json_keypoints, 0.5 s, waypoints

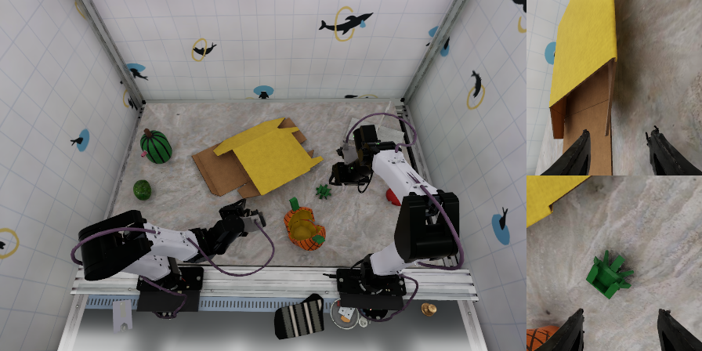R 302 -227 102, 19 30 -94, 15 -95 -27, 50. L 222 83 70, 84 -33 -44, -53 -28 -80, 39. Camera -165 -14 946, 50 4 -87, 2 -100 -3
{"right": {"points": [279.5, -262.9, 214.4, 296.7, -193.4, 111.9, 307.3, -260.3, 92.5]}, "left": {"points": [121.4, 122.7, 123.1, 205.9, 75.1, 46.6, 237.4, 91.8, 93.7]}}

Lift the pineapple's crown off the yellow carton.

{"right": {"points": [326.8, -242.8, 206.0, 317.5, -181.8, 96.3, 300.7, -254.8, 83.5]}, "left": {"points": [121.4, 122.7, 123.1, 206.1, 75.2, 47.0, 237.1, 91.6, 93.3]}}
